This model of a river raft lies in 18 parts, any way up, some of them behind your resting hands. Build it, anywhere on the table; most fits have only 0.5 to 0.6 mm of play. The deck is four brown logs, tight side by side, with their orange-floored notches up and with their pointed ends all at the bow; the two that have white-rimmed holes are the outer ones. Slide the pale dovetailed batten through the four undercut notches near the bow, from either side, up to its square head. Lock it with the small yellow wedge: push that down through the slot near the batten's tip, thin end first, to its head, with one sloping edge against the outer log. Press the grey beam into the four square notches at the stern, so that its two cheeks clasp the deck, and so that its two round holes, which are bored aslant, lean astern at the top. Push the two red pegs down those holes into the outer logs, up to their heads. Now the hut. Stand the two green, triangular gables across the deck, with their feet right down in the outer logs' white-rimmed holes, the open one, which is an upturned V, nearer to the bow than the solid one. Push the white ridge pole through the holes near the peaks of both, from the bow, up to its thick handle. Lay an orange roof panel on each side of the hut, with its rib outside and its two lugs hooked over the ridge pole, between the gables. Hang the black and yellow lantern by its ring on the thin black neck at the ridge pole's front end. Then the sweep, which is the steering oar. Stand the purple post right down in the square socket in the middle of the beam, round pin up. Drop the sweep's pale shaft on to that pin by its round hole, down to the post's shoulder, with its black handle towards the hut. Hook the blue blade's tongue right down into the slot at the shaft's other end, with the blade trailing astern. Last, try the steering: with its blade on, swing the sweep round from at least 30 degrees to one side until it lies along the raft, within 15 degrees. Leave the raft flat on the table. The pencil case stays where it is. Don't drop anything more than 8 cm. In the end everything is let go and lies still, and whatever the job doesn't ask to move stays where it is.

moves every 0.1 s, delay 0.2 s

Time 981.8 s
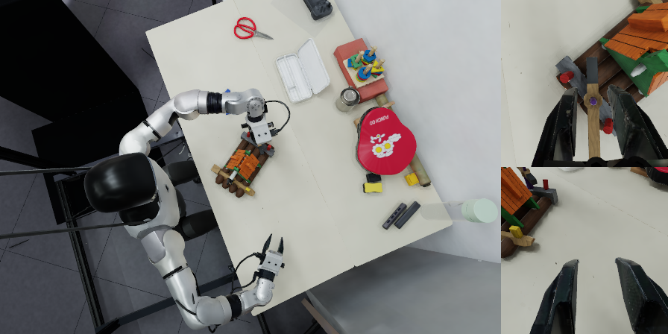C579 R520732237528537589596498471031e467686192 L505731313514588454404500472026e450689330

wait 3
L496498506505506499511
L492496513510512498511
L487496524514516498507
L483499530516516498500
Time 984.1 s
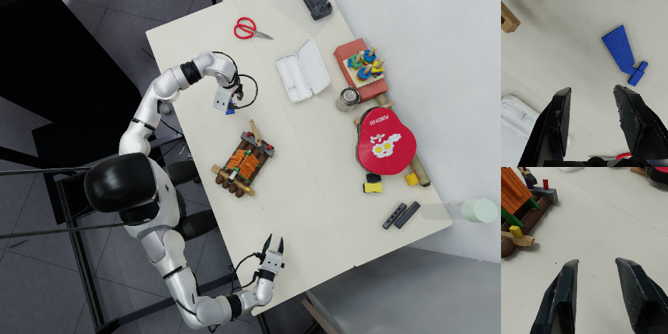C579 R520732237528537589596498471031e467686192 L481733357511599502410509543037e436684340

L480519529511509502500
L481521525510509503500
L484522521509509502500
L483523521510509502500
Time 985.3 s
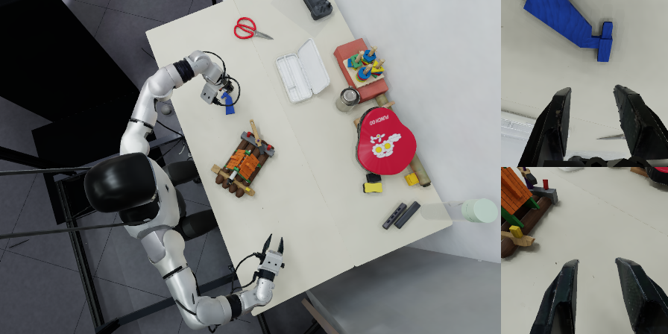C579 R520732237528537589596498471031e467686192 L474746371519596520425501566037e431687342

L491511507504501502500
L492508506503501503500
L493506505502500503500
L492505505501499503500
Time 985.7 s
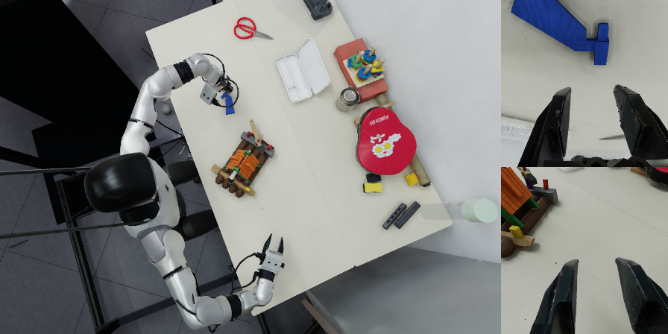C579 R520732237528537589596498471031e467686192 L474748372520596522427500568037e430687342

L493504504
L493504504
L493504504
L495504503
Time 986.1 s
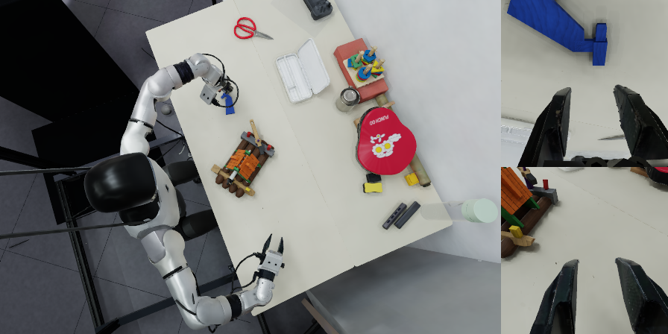C579 R520732237528537589596498471031e467686192 L474748373519596522426499568037e430687342

L496503502
L497502501
hold
hold
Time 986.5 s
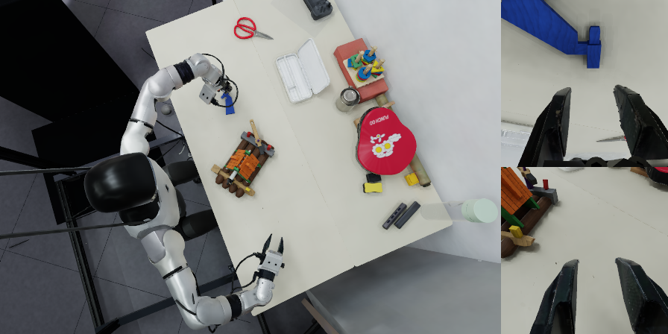C579 R520732237528537589596498471031e467686192 L472749373517596523426497567037e430688342

hold
hold
L501512502500500500495
L502523504500500500495
L503526506
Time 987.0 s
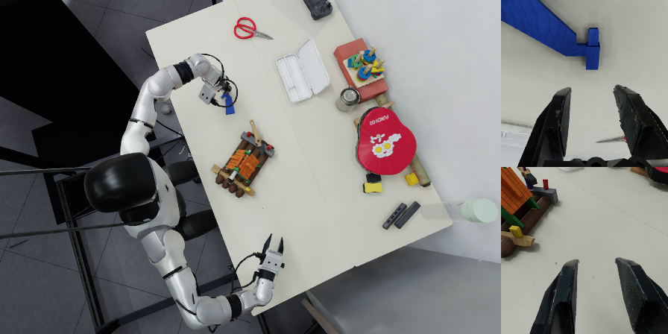C579 R520732237528537589596498471031e467686192 L472750373517596522426497568035e431689342

L503522507
L501515506
L500511505
L500505504501500500472
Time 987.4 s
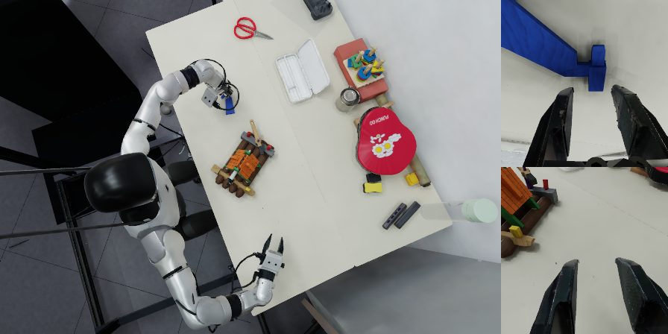C579 R520732237528537589596498471031e467686192 L473759374517596522426498568033e435693341

L500503502501500501472
L499500503501500501485
L499500502501500501493
L499500501501500501493
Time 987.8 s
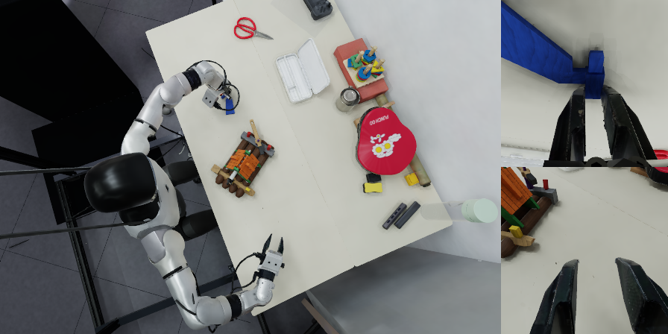C579 R520732237528537589596498471031e467686192 L473761374517596522426498567013e436695340

L499500501501500501493
L499496501
L499492501
L500482499
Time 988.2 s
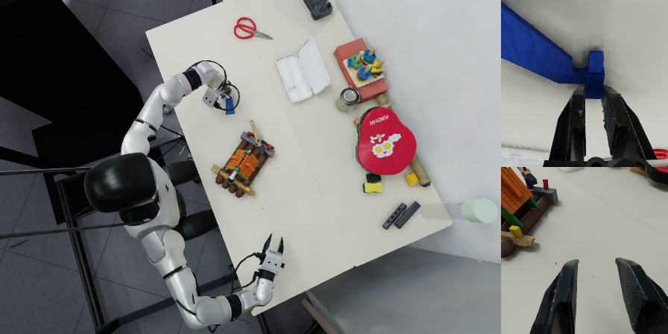C579 R520732237528537589596498471031e467686192 L473760375517596523426497567013e436694340

L501474499
L502480497
L503491495
L503498496
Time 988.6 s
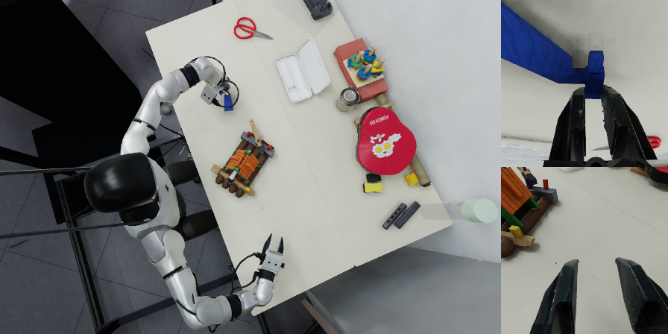C579 R520732237528537589596498471031e467686192 L472754376515596525426494567013e435691341

L504498497498500498490
L504498497
L504498498
L504498498
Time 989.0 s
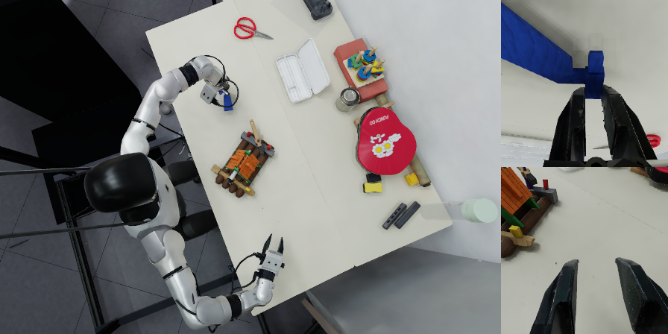C579 R520732237528537589596498471031e467686192 L472754376515596524426494567013e434690341

L503499498
L502500499
hold
hold
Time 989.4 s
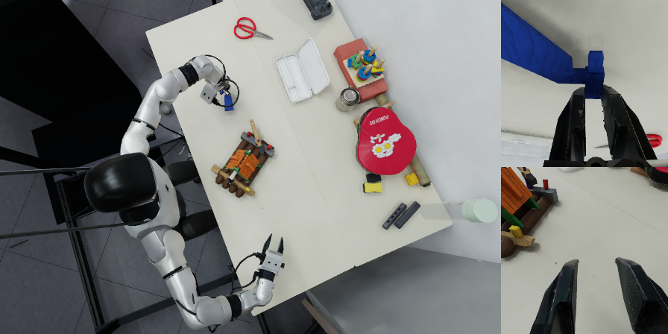C579 R520732237528537589596498471031e467686192 L473753375516596523426496567013e434690341

hold
hold
R499498503499496493496 L501489497500502498490
R498496505498493487500 L502477494499504497490
R497495507498491483500 L507468485498506495490
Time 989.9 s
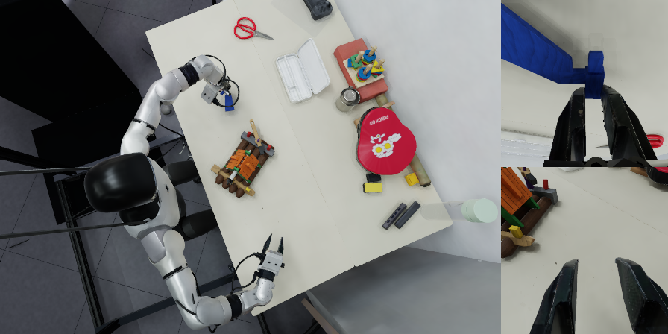C579 R520731238528536589596497471030e467687192 L473753375517596523426497568013e433689341

R497495507498491484500 L511468477496508494490
R498495508498492485500 L511468474496508493490
R498494508498493486500 L513470470496509493490
R498494508499493486500 L515472467496509493490
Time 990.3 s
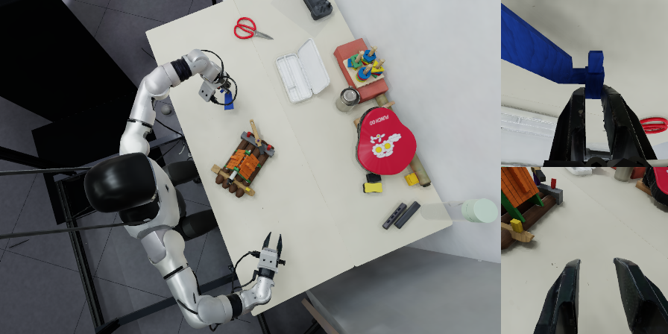C579 R519730240525534591596479481028e468688192 L475741371525595520431503572013e428684343

R498493509499492486500 L517473465496509493490
R498494507499494490500 L512481473497506495490
R498494507499494490500 L513482472497506495490
R498493509499494489500 L515482469497506494490
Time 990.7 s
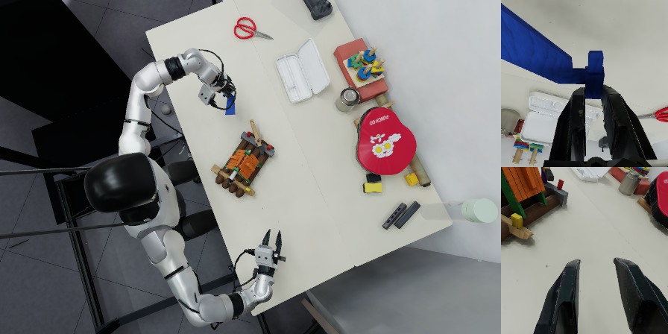C579 R517728243522532592593465490028e468689193 L480732361532593514438509578013e425680343

R498491511499493487500 L519477463496508492490
R498493508499495490500 L514483472497506494490
R498493509500495490500 L514485470497506494490
R498492510500494489500 L515485467497506493490
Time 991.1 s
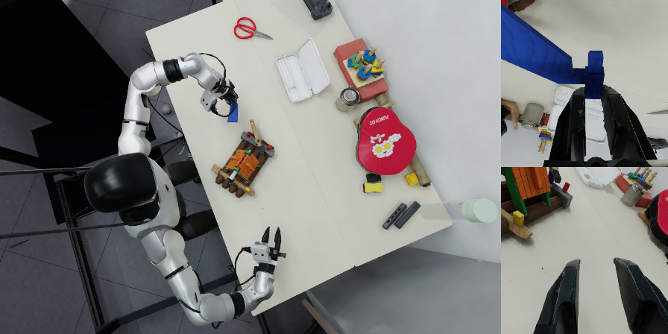C579 R516727245520531593589454497028e469689193 L484727352539592509445515582013e424679343

R497491512499492487500 L519482460496507492490
R497493509499494490500 L515485470497505494490
R497493509499494490500 L515487469497505494490
R497492511500494489500 L516487466497506493490
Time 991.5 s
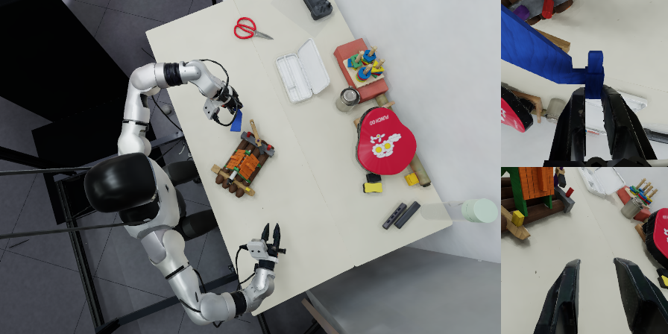C579 R515725248517530594582443504028e470690193 L489723342544590505451519585013e424678342

R497490513500493487500 L519485459496508492490
R497492510500495491500 L515487469497506493490e508505499
R497492510499495491500 L515489468497506493490e509506499
R496491512500494489500 L517488465496507492490
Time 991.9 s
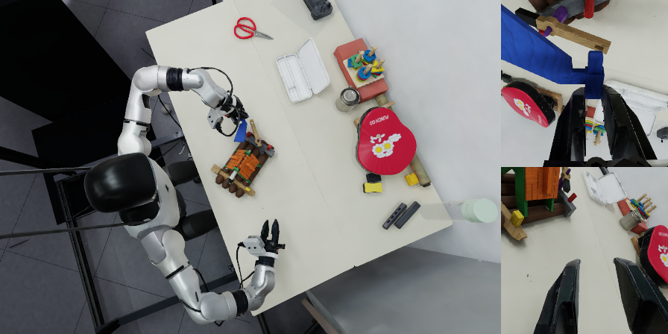C579 R514723251514530594574434509028e470689194 L493720331549587500458524588013e427678342

R496490514499492487500 L520485459496508491490
R497492511500494490500 L514489470497505493490
R497491512500494491500 L514490469497506492490
R496491513500494490500 L516490466497508491490
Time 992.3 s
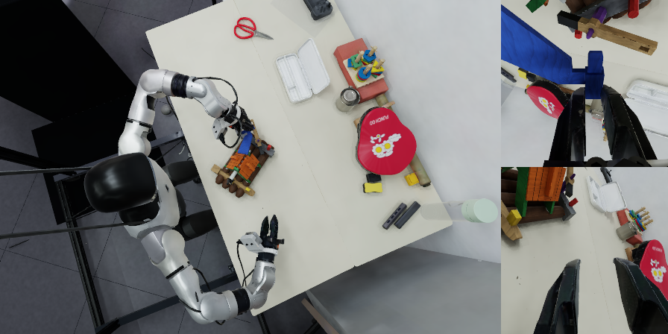C579 R513721255512530595565425516028e471689194 L499718320555583493467530590013e431679341

R495489515500492487500 L519490459496510490490
R496492512500494490500 L514492472497507492490
R496491514500493488500 L514494471496508490490
R495488518499492485500 L516495467496511488490
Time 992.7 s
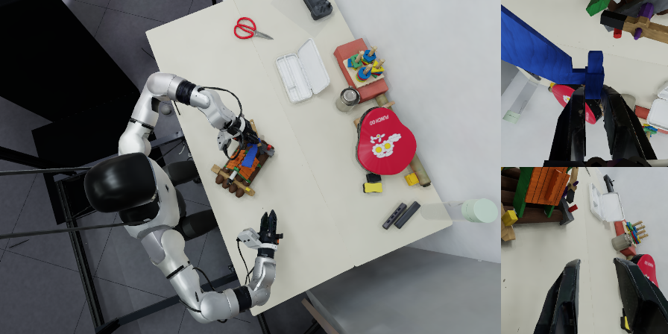C579 R512719258509530595554419521028e471688195 L503717309560579484478535591013e435681340

R496489516499493487500 L514495471496510489490
R495489517499492486500 L508493485498506492490
R495488518499491484500 L504493496499502496490
R493486522499489481500 L502493496499501497490
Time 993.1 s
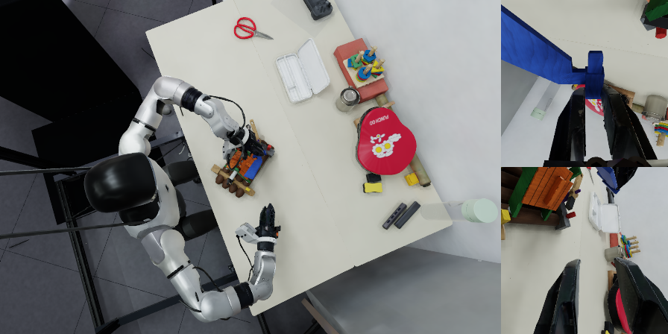C579 R510716263505531595540412526028e473688196 L507717301565572476490540591013e438682338

R493487523499488480500 L502494497
R493487523499488479500e507507507 L502494497
R494488523499488479500 L501494498
R495487522499489478500 L501496498
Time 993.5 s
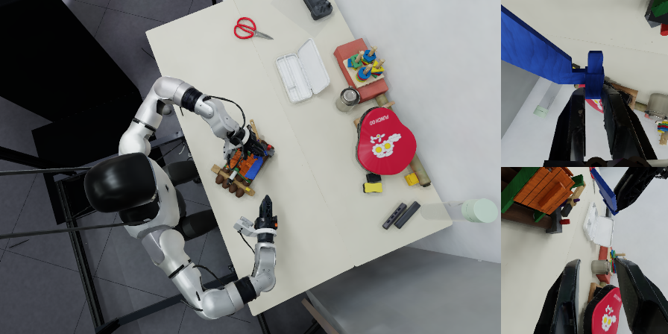C579 R507713270499533595515407532028e474688198 L508717301565571475491541591013e438682338

R496488521498489478500 L500498499
R495489520499489479500
R494490520499488479500
R494492518498488479500
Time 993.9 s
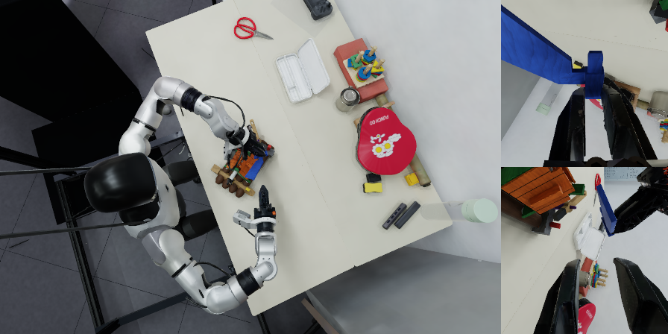C579 R505711276495536593488407535028e477690200 L508716300566570474492541591013e438683339

R495492517499488480500
R496494512499492486500
R497496510500495491500
R498497510501497495500
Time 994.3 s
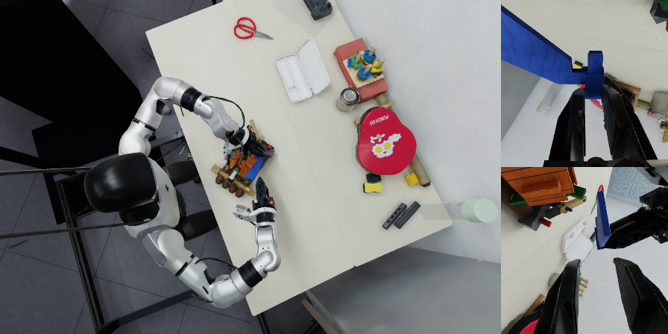C579 R503710281491540591464413534028e480691204 L508716300566570474492541591013e438683339

R498496512502497495500
R498496512502497496500
R498496511501498496500
R497496512501497496500
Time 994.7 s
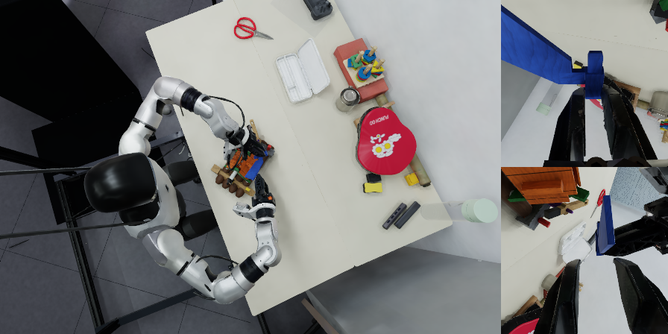C579 R503711284491541591460415535028e481692206 L508716300566570474492541591013e438683339

R498496509501498497500
R498496506501498498500
R499495503
R499495503
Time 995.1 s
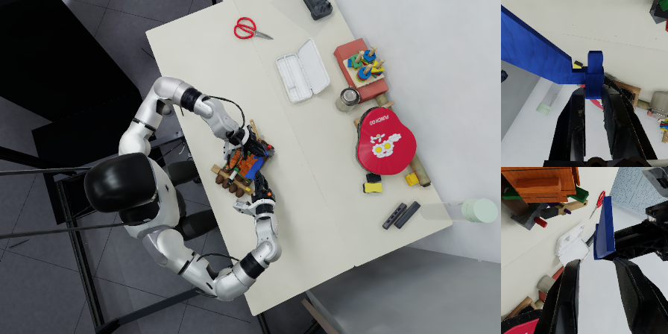C579 R503711286490541590457416534028e482692207 L508716300566570474492541591013e438683339

R498495504
R499495504
R499496503
R499497502
hold
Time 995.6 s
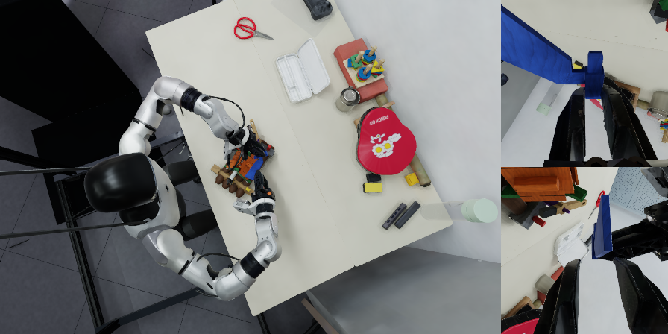C579 R503711287490541591456416533028e482692207 L508716300566570474492541591013e438683339

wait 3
R498501508501500500491
R498504513500499500491
R497505516500499500494
R500506509
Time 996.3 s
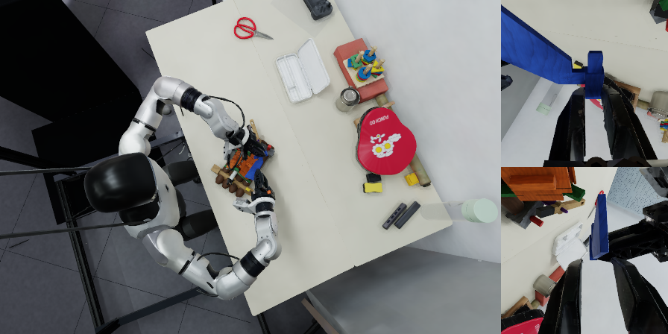C579 R502710289490540591456416532020e483693208 L508716300566570474492541591013e438683339

R502507506
R501506506
R501506507
R501506507
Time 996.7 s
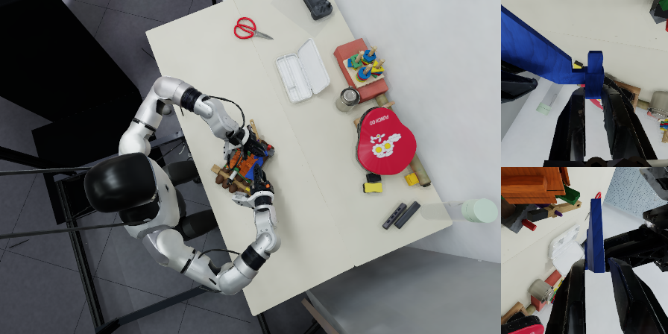C579 R501712292489540591456416531019e484694211 L508716300566570474492541591013e438683339

R500506507
R501506507
R501505505
R501504502499501500481
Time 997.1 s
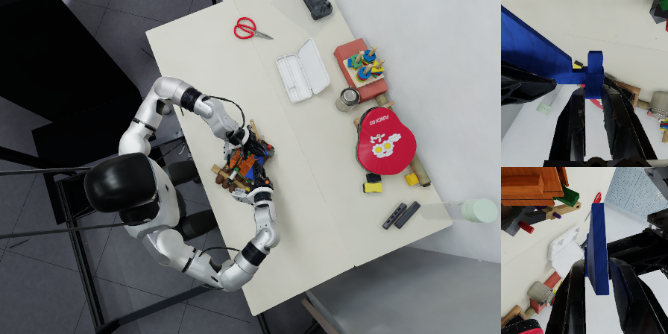C579 R501713295489540591456416531019e485695212 L508716300566570474492541591013e438683339

R502504500499501500481
R500501500500500500493
hold
hold
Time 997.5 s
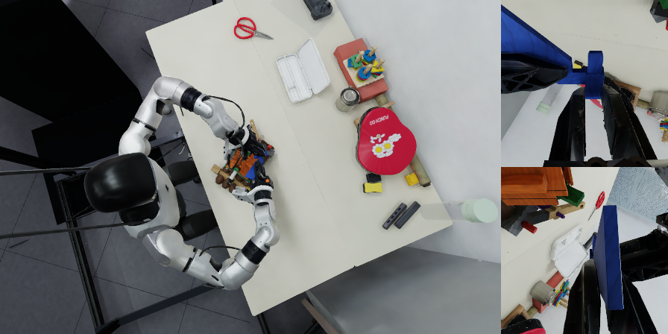C579 R502714296490541591456417533005e485695213 L508716300567570474491541591013e438683339

hold
hold
hold
hold
hold
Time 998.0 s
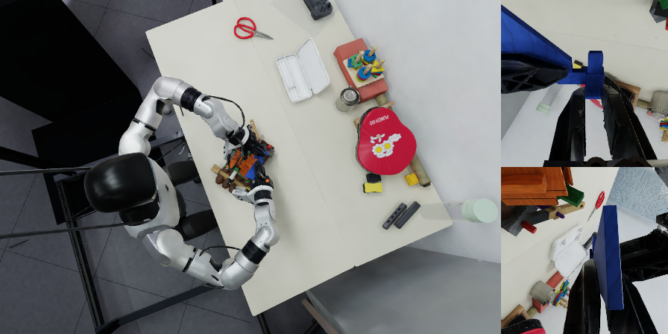C579 R502714296490541591456417533005e485695213 L508716300567570475491541591013e438683339

L500500499500500500514
L500500499500500500511
L500500499500500500508
hold
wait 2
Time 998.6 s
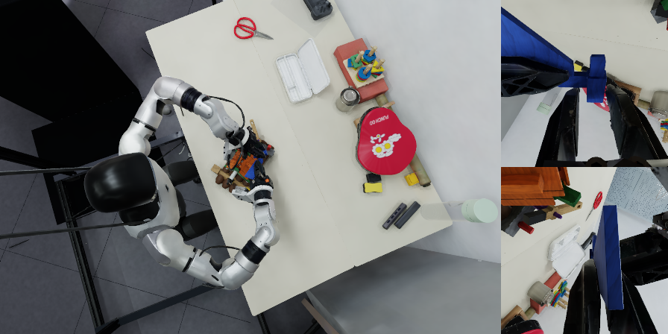C579 R501713296490540591456416532005e485696213 L508716300567570474492541591023e438683339

L498494502
L495486502
L489474504500501500505
L486464504499501500505
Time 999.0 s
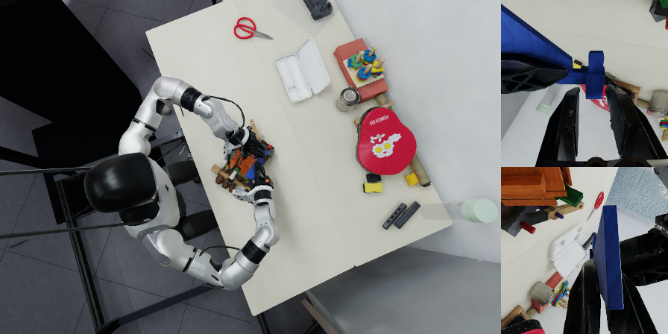C579 R501714296490541591456416532005e485696213 L507714301567570476491540591023e437681339

L489474502
L494488499
L498497499
L499497500
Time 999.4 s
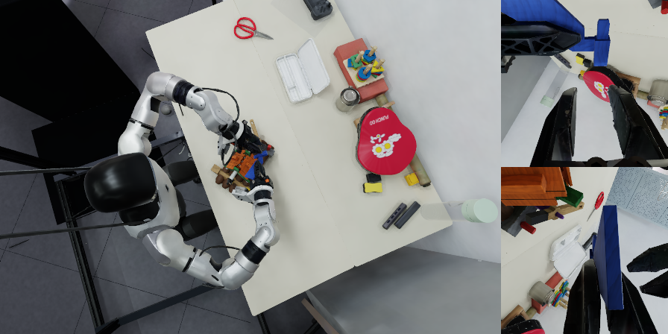C579 R501714296490541591456416533005e485696213 L504706302567570475492540591027e435678339

L500497500
L500498500
hold
hold
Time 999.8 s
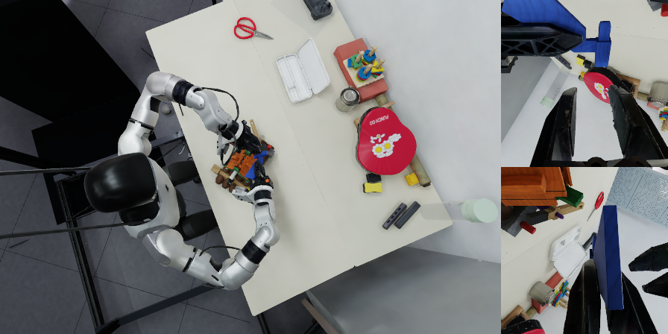C579 R501714296490541591456416533005e485696213 L504706302566570475492541591027e435678339

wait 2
R500497500499502506496
R500495501498503511496
R500494501497505518496
R501496501496506521496
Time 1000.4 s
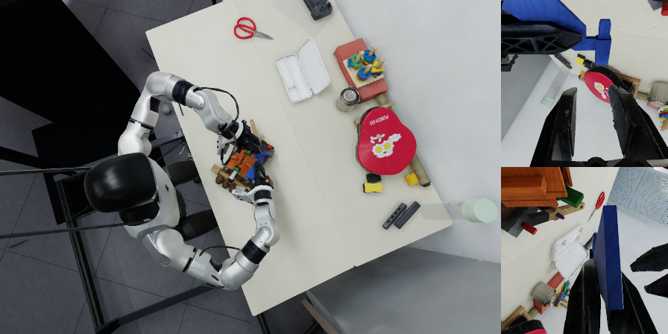C579 R501713296489541590460415534005e485695213 L504705302567570475492541591027e435678339

R501497500496507523496
R501498501496507523496
R501498501496508523496
R501497501496507523496
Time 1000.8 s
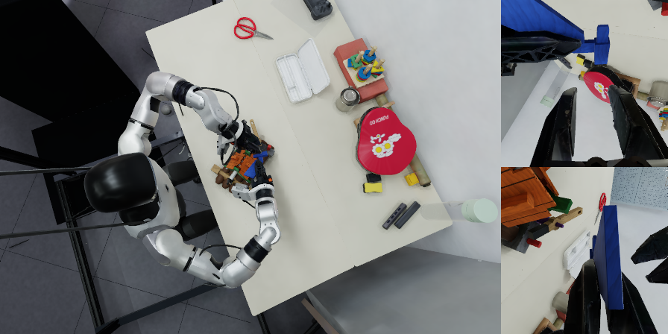C579 R502712296485543589485410541005e486694215 L504705302567570475492541591027e435678339

R502497501496507523496 L494502498504494497508
R503497501496508523496 L488504495507489493508
R503498501496508523496 L479508491510485490505
R503497501496508522496 L476509490511484489500
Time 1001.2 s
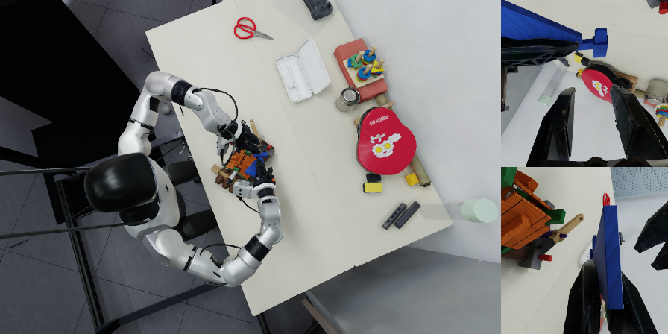C579 R502712296482544588513412546005e486694215 L502706301570569481488538592034e434678340

R502497502496507522496 L477510490510484488500
R502497502496507521496 L480511492509484489500
R501498502498505515496 L488508495506489492500
R502498501498505513496 L499507500504492494500
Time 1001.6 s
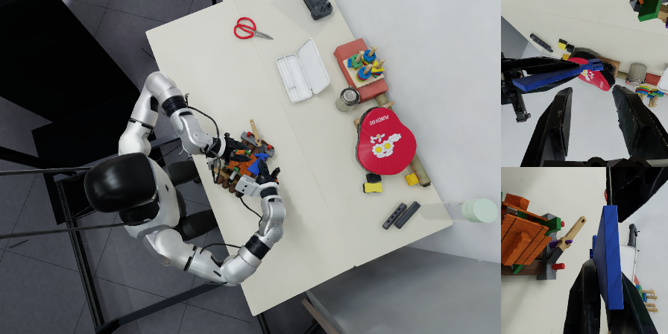C579 R503711297478543587539422549005e486693216 L494710297579562503475528593035e435681340

R501498501498504512496 L507509504504494496500
R501499501497504512496 L509511502503496497500
R501498501498503510496 L509509504503496498500
R501498502497504513496 L505506503502498499500
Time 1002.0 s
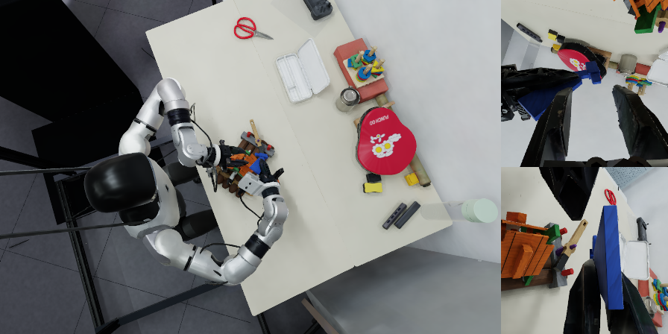C579 R504711297476542587552430548005e486693216 L494712297582557511470526592035e440684338

R502498502497505518496 L502504502
R503498502496507521496e501503504 L500503502e500493499
R503498501496507522496 L500503501e500492499
R504497501496508522496 L500504501
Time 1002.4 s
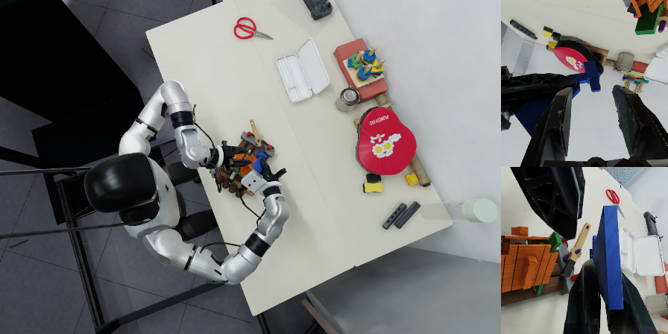C579 R504711297473541587567443548005e487693217 L496713297582556513468526591035e442685337

R503497501495507523496 L499506500
R503498501495508523496 L500502500
R503497501496508522496
R503497501496508522496
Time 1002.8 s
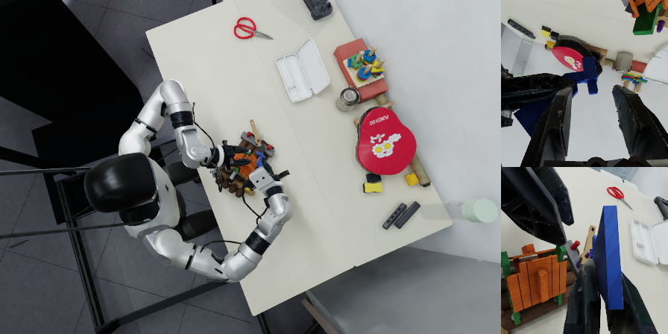C579 R505711298470539587583466544005e487694218 L496714298582556514467525591035e442683337

R503496501496507522496
R503497502495507522496 Le500492498
R503497501495507522496 Le500492498
R502497501495507522496
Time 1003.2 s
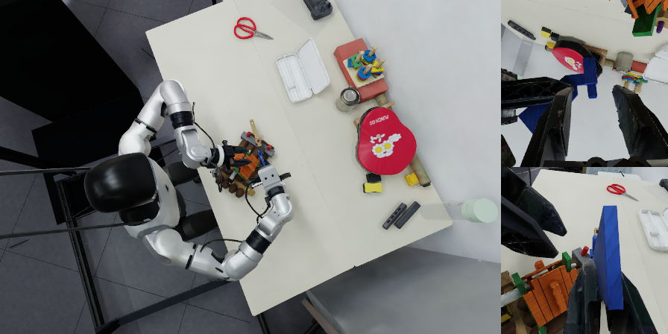C579 R506711298468535588593492537005e487693220 L496713298582556513468525591035e442683337

R502498501496507522496 L499503501
R502497501496507522496
R502497501496507522496
R502496501496507522496
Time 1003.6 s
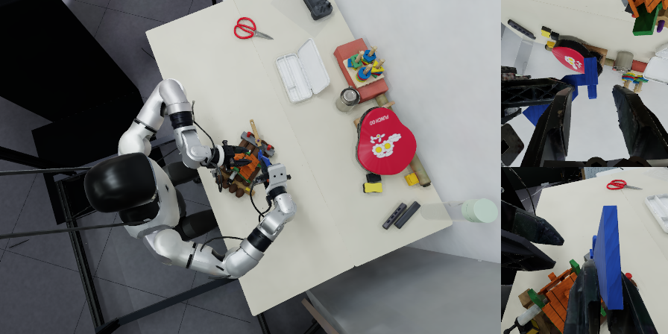C579 R507711298467531589594518529005e488693221 L496714298582556514468525591035e442681336

R502497501495507522496
R503497501495507522496
R502497501495508522496 Le501493498
R502498500497505515496 Le501493498
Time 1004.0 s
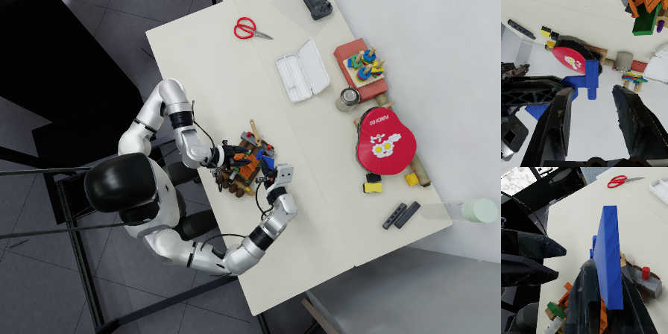C579 R507711298466528590588544520005e488692223 L496714298582556514468525591035e442681336

R501498500499502507496
R501498500 L499502500
R500497500
R500498501
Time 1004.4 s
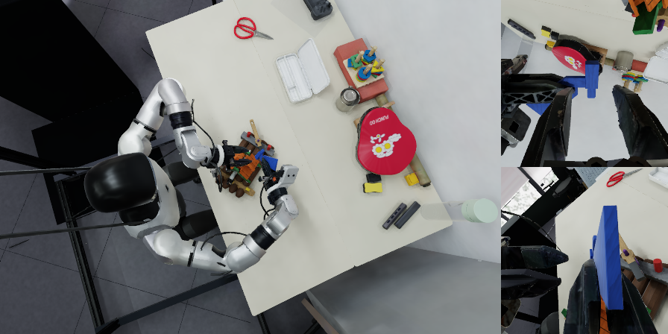C579 R508711298467526591582555514005e489692224 L496714298582556514468525591035e442679336

R500498501
R500498500
hold
hold
hold
